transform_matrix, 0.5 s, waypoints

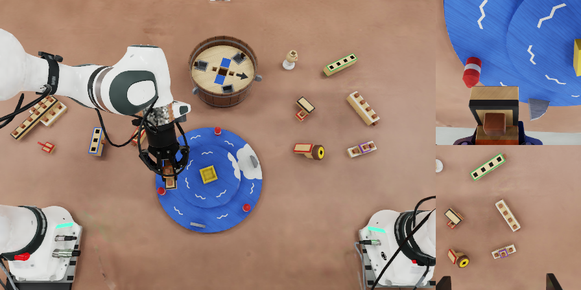R 495 -527 495, -15 3 -99, -3 -100 -3, 88. L 149 143 133, -67 -8 -74, 10 -100 2, 32. Camera 0 1 849, 32 1 -95, 1 -100 0
right matrix: 0.989 -0.034 -0.147 0.495 -0.029 -0.999 0.035 -0.527 -0.148 -0.030 -0.989 0.495; gripper: 0.088
left matrix: 0.739 0.098 -0.666 0.149 0.063 -0.995 -0.077 0.143 -0.670 0.015 -0.742 0.133; gripper: 0.032

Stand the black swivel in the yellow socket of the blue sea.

left matrix: 0.664 0.335 -0.668 0.163 0.235 -0.942 -0.239 0.032 -0.710 0.002 -0.705 0.137; gripper: 0.000
